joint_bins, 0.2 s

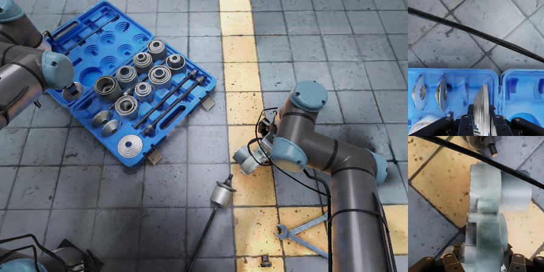R joints 99 -55 78 -112 -90 25, 674 -62 96, -1 1 -100, 27 96 0, 57. L joints 108 -79 101 -112 -90 28, 477 600 173, 0 0 -100, 17 99 0, 20. Camera 322 -9 849, 33 20 -93, 51 -86 0

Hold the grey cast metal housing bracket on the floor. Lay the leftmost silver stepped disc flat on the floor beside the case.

128 128 128 128 128 128 50 128 128 128 128 128 128 0
